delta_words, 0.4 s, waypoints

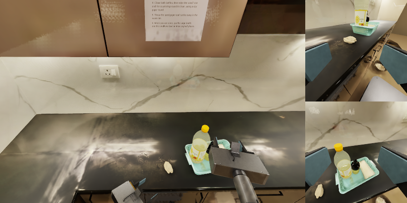R 295 482 355, 22 26 94, 97 0 -23, 82. L -18 726 285, 74 26 62, 64 0 -77, 82. Base. Camera 794, 0 61 79, 100 0 0

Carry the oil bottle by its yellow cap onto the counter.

L right 0 B518508500
